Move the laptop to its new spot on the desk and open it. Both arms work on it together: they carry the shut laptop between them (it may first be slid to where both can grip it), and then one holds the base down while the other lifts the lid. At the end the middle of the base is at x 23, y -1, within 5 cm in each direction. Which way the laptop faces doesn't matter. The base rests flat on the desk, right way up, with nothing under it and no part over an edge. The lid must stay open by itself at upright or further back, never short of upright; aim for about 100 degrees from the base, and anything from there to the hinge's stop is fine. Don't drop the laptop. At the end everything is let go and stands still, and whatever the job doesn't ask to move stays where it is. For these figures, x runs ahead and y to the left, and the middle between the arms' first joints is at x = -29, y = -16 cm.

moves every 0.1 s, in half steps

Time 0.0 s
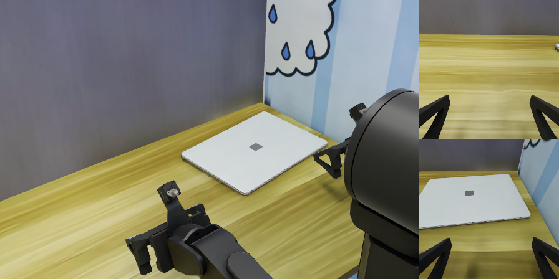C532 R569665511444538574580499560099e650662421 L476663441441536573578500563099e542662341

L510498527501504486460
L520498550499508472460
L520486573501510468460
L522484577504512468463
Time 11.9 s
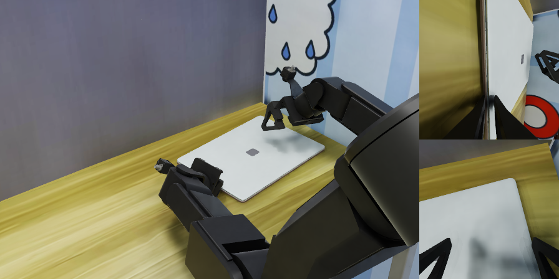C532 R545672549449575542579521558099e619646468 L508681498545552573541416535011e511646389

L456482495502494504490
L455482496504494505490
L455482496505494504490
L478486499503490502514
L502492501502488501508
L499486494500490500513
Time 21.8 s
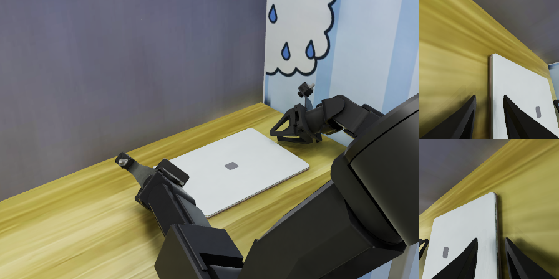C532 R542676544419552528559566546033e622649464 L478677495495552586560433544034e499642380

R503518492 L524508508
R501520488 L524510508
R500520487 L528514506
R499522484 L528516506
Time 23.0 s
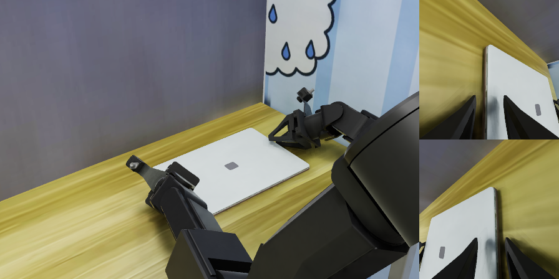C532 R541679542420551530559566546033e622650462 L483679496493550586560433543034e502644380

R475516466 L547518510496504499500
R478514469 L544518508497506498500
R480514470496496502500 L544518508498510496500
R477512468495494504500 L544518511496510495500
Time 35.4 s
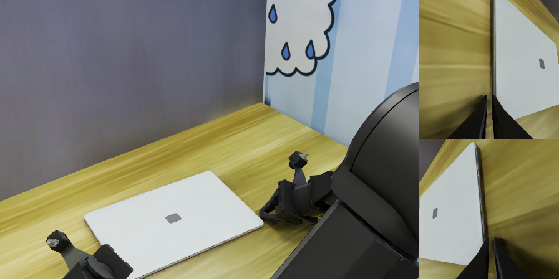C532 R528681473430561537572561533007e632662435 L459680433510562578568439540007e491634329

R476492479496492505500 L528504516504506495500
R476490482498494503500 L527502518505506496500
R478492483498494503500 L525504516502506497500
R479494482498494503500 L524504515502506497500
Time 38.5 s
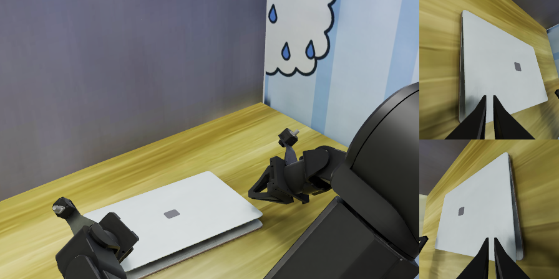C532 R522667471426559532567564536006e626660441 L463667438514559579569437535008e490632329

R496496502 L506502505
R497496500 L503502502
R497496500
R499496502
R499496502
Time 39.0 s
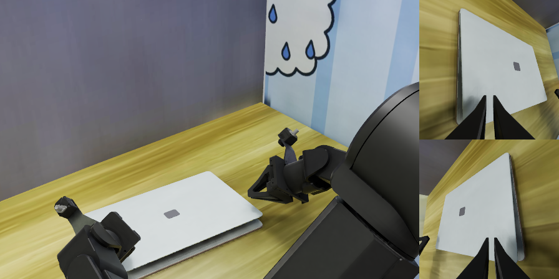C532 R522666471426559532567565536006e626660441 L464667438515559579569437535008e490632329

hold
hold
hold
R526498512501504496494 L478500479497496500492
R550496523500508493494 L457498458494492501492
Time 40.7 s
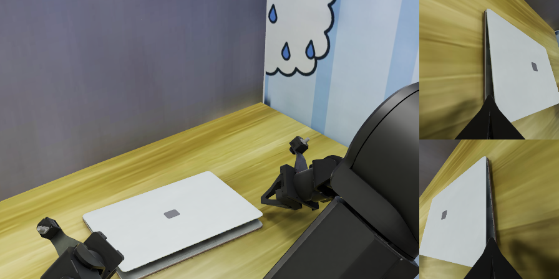C532 R528674476429560536570562535000e632660440 L457674433511561579568438538000e489632328

R508532493496502495500 L507528488
R509528492496500495500 L504524485
R509524492496500495500 L502524484
R510524493496500495500 L502524484
R509522492495500496500 L502522484
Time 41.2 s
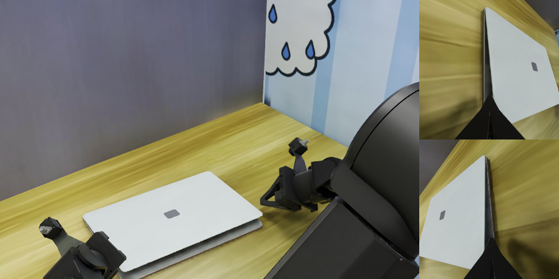C532 R528675476429560537570562535000e632660440 L457674433511561579569438538000e490632329

R510522493 L502522484
R509520494 L502518487
R507512498 L499510492
R504504501 L498502496
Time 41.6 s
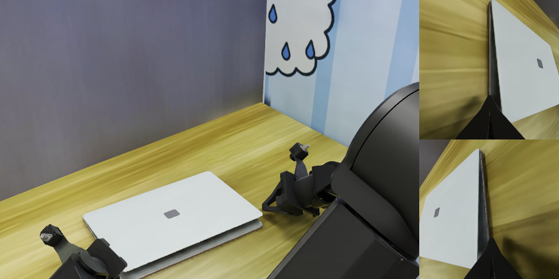C532 R529677475430562536571561534000e633661439 L458677432511562578568438540000e490632328

hold
R495500496 L506500502
R488500493 L512500507
R480500487 L522498511
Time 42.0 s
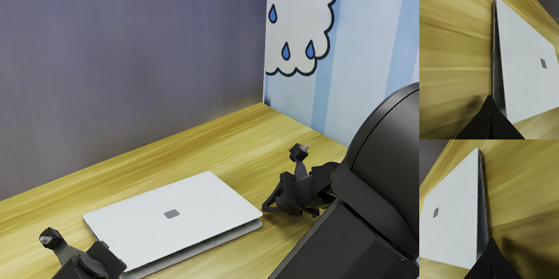C532 R529678474430562536572561533000e632661438 L457678431510563577567439542000e490633328

R474498485 L530494520
R472494484 L533492522504504501500
R473492482 L532490521506506499500
R474478485504494505500 L528482519506508499500
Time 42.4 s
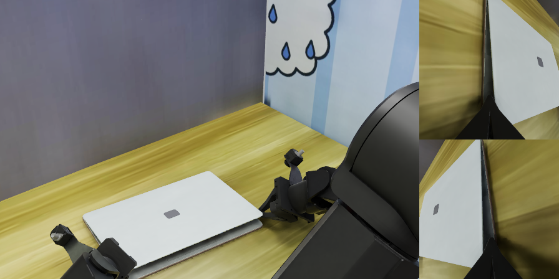C532 R526679471431563535572562532000e630661437 L461678434511562577567438541000e491634328

R471462486503492510500 L526474519507508500500
R474458491504492508500 L526468522507508500500
R475454494506494509500 L526462522509510502500
R473444492506494509500 L526452522509510502500
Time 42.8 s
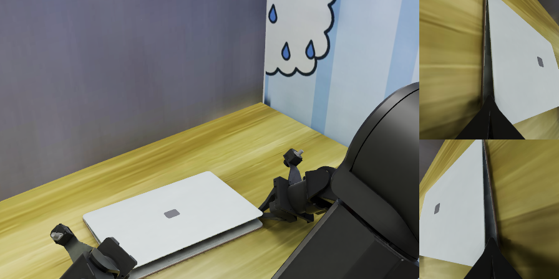C532 R526678471431563534572562532000e629661437 L461678433511563577567439541000e491634328

R475438494506494509500e483492530 L525444524510508500500
R473432492506492509500e480490533 L522438524512508501500
R474430491507490510500 L522438521510508503500
R474440491507492510500 L522448521509508502500
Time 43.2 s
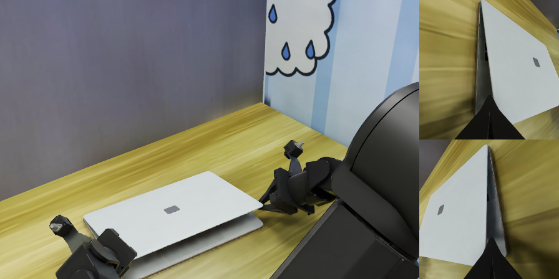C532 R526674472431563535572562532000e628660440 L461673434511563577567438541000e491633327

R474452488506492509500 L523458520509508502500
R476460489506492509500 L521466518510508500500
R476462489506492509500 L521466518510508500500
R476462489506494509500 L521468518509508502500
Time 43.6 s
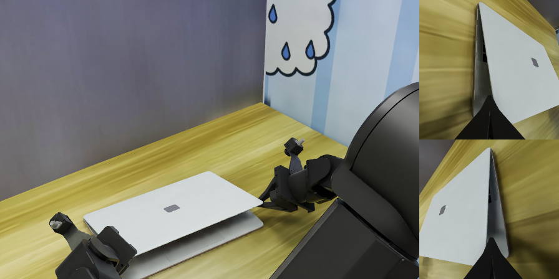C532 R526673472430563535572562532000e628660440 L462672434511562577567438540000e491632327

R477464488504494508500 L521470518509508502500
R477464488504494508500 L521470518509508502500
R477464488504494508500 L521470518509508502500
R497472508505496504514 L494474508506504502514
R518482529504500501509 L468478496502502501508
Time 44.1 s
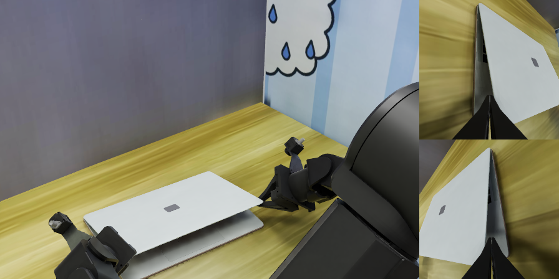C532 R526672472430563534572562532004e629660441 L461672433512562577568438540004e491632327

R530490543506502499508 L453482490500498500508
R530498540 L464478478502484494500
R531512538 L483478460501472486500
R524524511502504497492 L515480456502472484540
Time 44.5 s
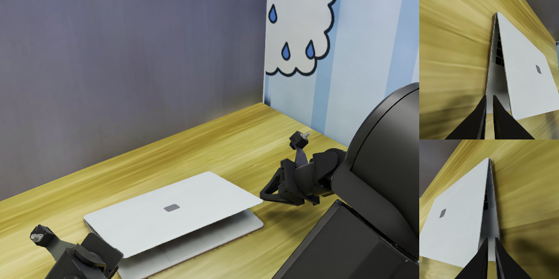C532 R529671476429561535570563534004e632660443 L457672427507563577556433549014e492632324

R516532489501504496492 L544482468502476484540
R504540478 L553472492505476484534
R496542482 L558466509508476483515
R482530481 L565470524510478483506
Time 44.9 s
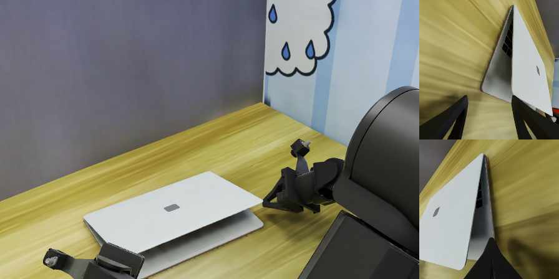C532 R529675474429561536571562534000e632660440 L465672423499564577535429561054e500636318

R476522479 L562472524509476482500e553550512
R477520480 L556472529509476482500e555552524
R481520488 L552470534510474483500
R494520495 L546472532508474483500
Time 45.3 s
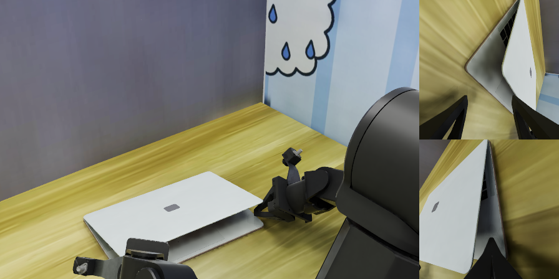C532 R524678470429562535571562533000e629661438 L476672427493565576511425565054e510646323

R497518498 L542472534508474483500
R503518500499502494500 L539470542508474483500
R508524499498502493500 L534468545509474482500
R511524498498502493500 L525460554512486494500
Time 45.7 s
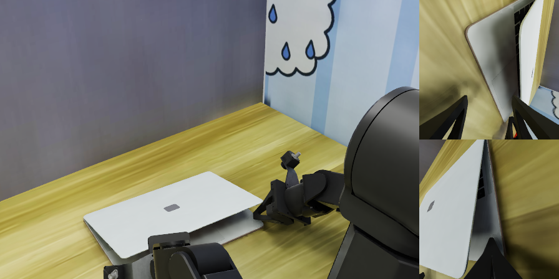C532 R524679470430563535572561533000e629661437 L485673432488567574488426566054e520654331

R511524498498502493500 L519460554510496503500
R510520500 L520470547506500505500
R510518500 L522472551508502503500
R508516499 L521472548509504502500
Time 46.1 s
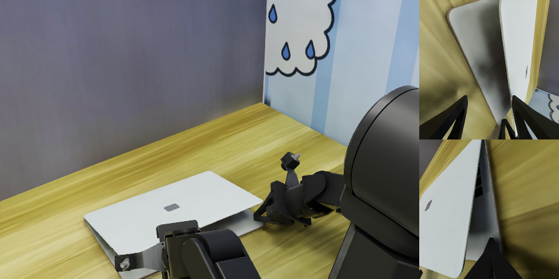C532 R525680470431563535572561532000e629661437 L488672438486566574487425565054e522656337

R508516499 L508472549509504502500
R508516499e507498510 L485478534
R508516499e507498510 L477480530
R506512499 L482484527
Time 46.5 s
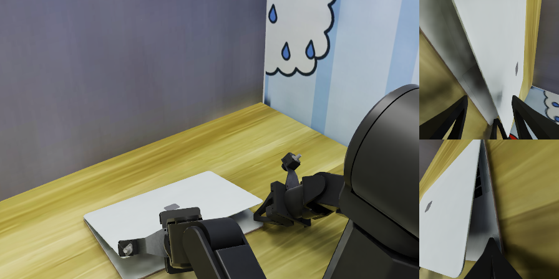C532 R525680470431563537573561531000e628661438 L488670443486564575488423563054e521657342

R507512500 L488486523
R507512500 L488486523
R507512500 L488484526
R507512500 L487482528
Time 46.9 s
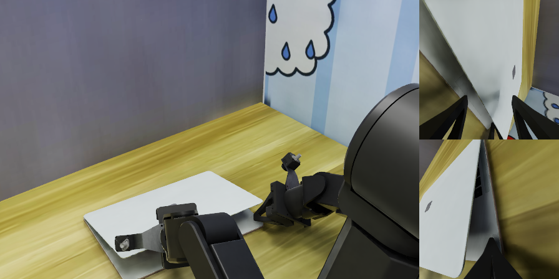C532 R525680470431563537573561531000e628661438 L486669445486564575488423563054e519656344

R507512500 L489484524
R507512500 L492486517
R507512500 L493486512
R507512500 L494486511
R507512500 L494488511
R507512500 L494486511
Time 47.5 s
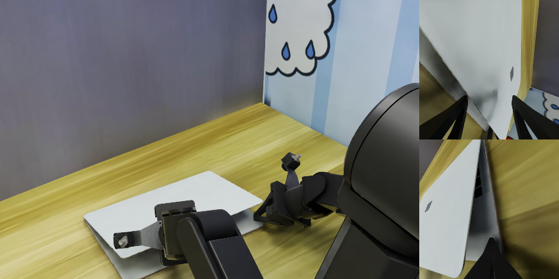C532 R525680470431563537573561531000e628661438 L486669447486564575488423563054e518656346

R507512500 L494486511
R507512500 L496488509
R506512499 L498494506
R507512500
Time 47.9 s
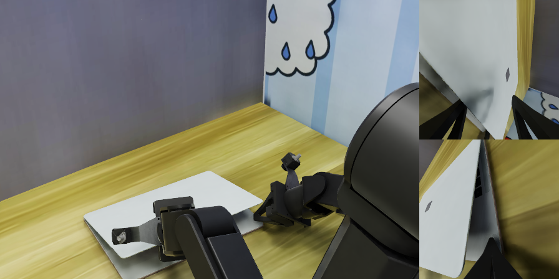C532 R525680470431563537573561531000e628661438 L485668448486563576488423562054e518656347

R507512500
R507512500
R506512499
R507512500 L498480506502502501500
R507512500 L494462511506502502500
R507512500 L490442517511502506500
R507512500 L489434514512500507500
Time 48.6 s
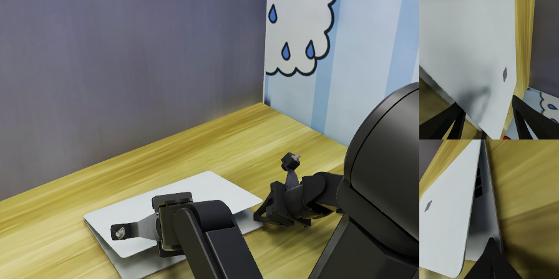C532 R525680470431563537573561532000e628661438 L485666449487564576487423563055e516656349

R507512500 L483410522516500509500
R507512500 L478396529518502509500
R507512500 L471388536523502510500
R506512502 L468388536523502510500
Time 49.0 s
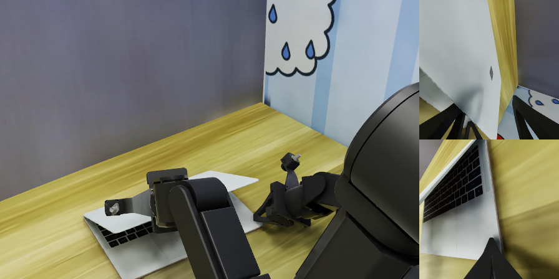C532 R524680470431563536573561532000e628661438 L482653454486559580489419558056e512654355

R508512503 L474420521517500508500
R508512503 L472424524515500506500
R508512503 L467422528515498506500
R508512503 L468428526515498506500
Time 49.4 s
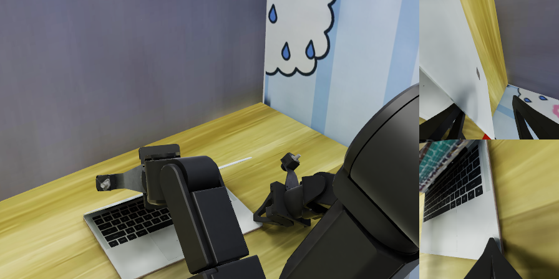C532 R524680470431563536573561532000e628661438 L479643459486553583491415553056e508651361

R508512503 L464434531515498506500
R508512503e506496515 L462440537515498504500
R508512503e508496516 L468444533513498502500
R508512503 L464448538515498504500e491488546
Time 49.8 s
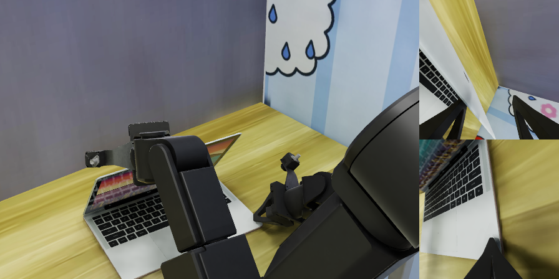C532 R524680470431563536572561532000e629660440 L475636465485548587493412547056e504649367

R508512503 L462452544515498504500e494488548
R508512503 L467456540512496501500
R508512503 L465462544509498502500
R508512503 L460468550507498500500
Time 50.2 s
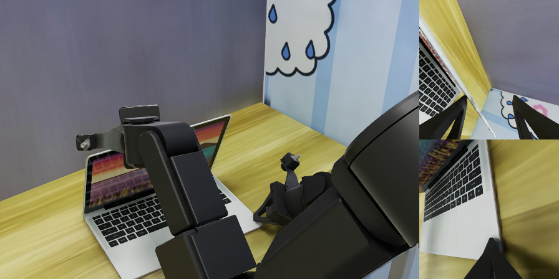C532 R524680470431563536572561532000e629660440 L469630474485543589493410543056e503646375

R508512503 L466470542
R508512503 L465478544
R508512503 L462486551
R508512503 L466486542
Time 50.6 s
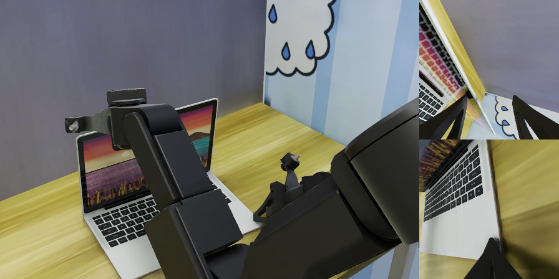C532 R524680470431563536572561532000e629660440 L463627483485542590493409541056e500641383

R508512503 L469494542
R508512503 L468500543
R508512503 L472498537
R508512503 L476504529
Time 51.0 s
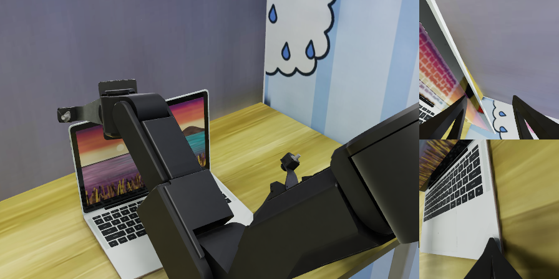C532 R524680470431563536572561532000e629660440 L459627490485541590493409541056e497637388

R508512503 L477506528497498500500
R508512503 L478506529
R508512503 L482506521
R508512503 L485506516
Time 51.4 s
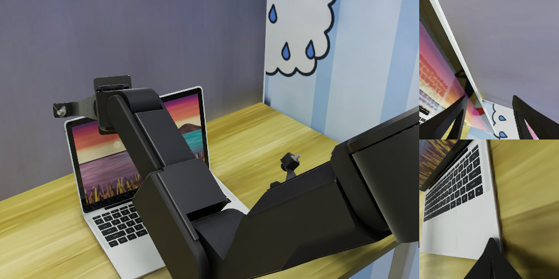C532 R524680470431563536572561532000e629660440 L456628495484542589493409542056e496634392

R508512503 L488506513
R508512503 L489508512
R508512503 L489508512
R508512503 L489508512
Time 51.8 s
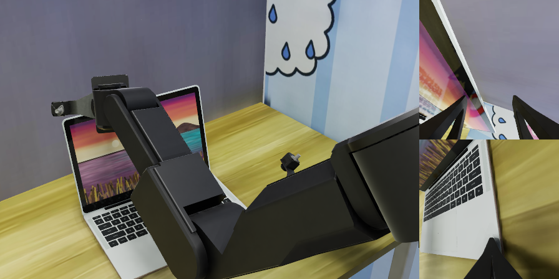C532 R524680470431563536572561532000e629660440 L454628498484542589493409541056e496632394

R508512503 L489508512
R508512503 L491506506
R508512503 L494506501
R508512503 L496504499
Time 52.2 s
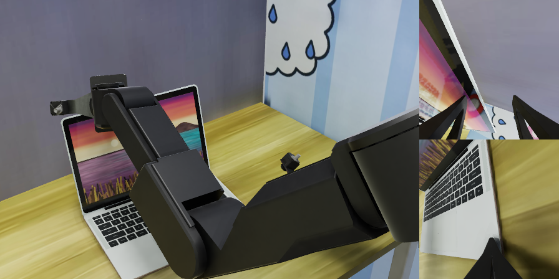C532 R524680470431563536572561532000e629660440 L454629499484542589493409542056e495631395

R508512503 L497504498
R508512503 L497504498
R508512503 L497504498
R508512503 L497504498
R508512503 L497504498
R508512503 L497502498
R508512503 L497504498
R508512503
R508512503e506496512
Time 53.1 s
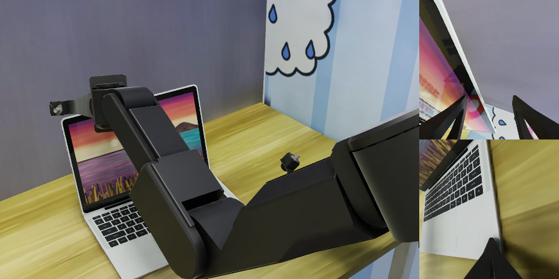C532 R524680470431563536572561532000e629660440 L453629499484542589493409542056e496632394

R509490504 L512500471
R511466506 L525496444
R510464507 L522488451
R506448515506500505540e502496511 L513482442
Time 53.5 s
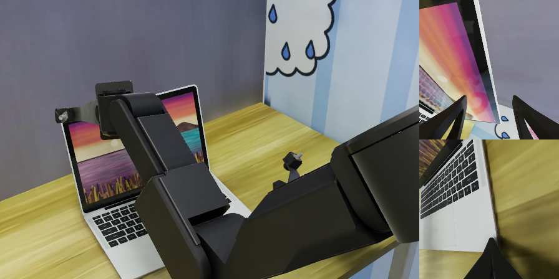C532 R527679468434567534575558530004e629660443 L457630493484544588492410544056e497636390

R509434522506500505540e500494517 L513470432
R503438520504500508540 L506470445505500504500
R506438529507502508521 L502472447505500504500
R511442528506502505508 L506470449
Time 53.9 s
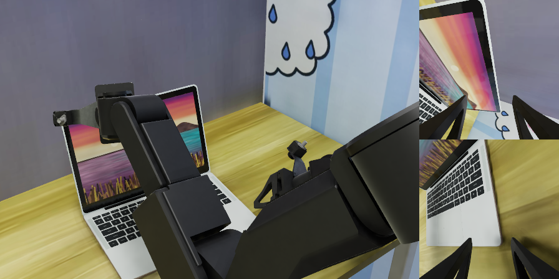C532 R529673470434568533575559530048e629659445 L459626484484544588492410543056e496638384

R513440530508502506500 L502470444
R504452521507500508500 L500482460
R504458518507500508500 L501482468
R507464518505500504500 L504484471
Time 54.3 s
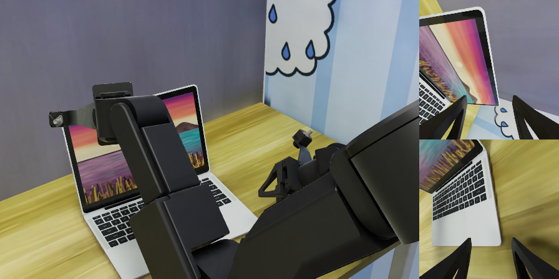C532 R531669472434567533575559530049e630658448 L459623478484543589493410543056e495638380

R509462522506502505500 L498482466
R503460522508502506500 L496484469
R502466517505500506500 L501488476
R504466521506500505500 L502490477
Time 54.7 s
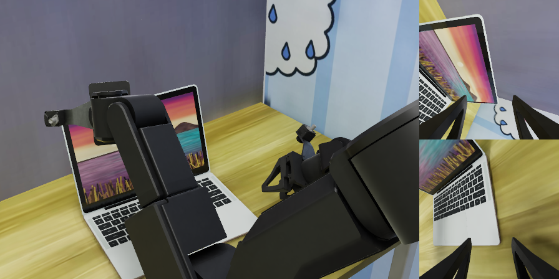C532 R533666473434567533575559530049e631657450 L458621474483543589493410543056e494638378

R507468520506502505500 L504490475
R503464520506502505500 L499490474
R502468517505502506500 L501490478
R498470516506500505500 L502494484
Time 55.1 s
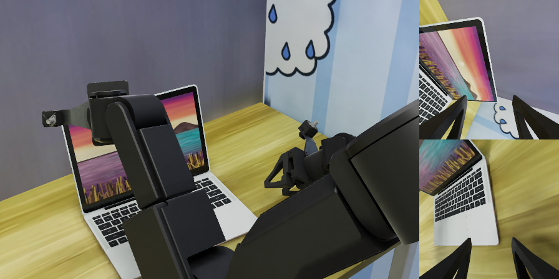C532 R534665474434567533575559530049e632657451 L458619472483543589493410542056e493638377

R500476513505500504500 L502496487
R499476514506502505500 L501498488
R498476513505502506500 L501498488e508508496
R497478510505500506500 L503498490e508508496
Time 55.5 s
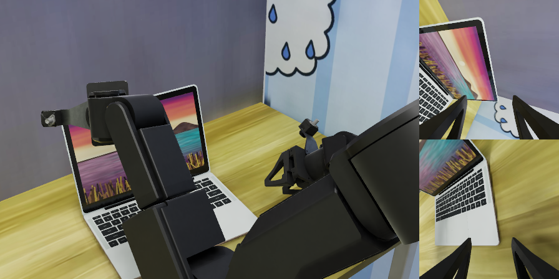C532 R534664474433567533574559531049e632656451 L457619471483543589493410543056e493638376

R498484509 L503498492
R501490508 L510502497
R501492508 L502500497
R499494504
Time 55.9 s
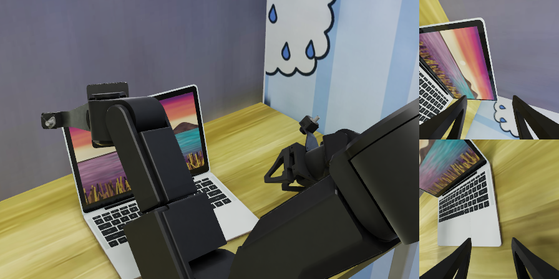C532 R534662475432565534574560532049e632656452 L458619471484543589493410542056e494639376

R500498503
hold
hold
hold
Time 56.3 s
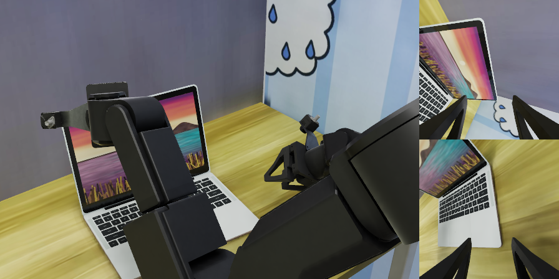C532 R534662475432565534574560532049e632656452 L458619470484542589493409542056e494639376

hold
hold
hold
hold
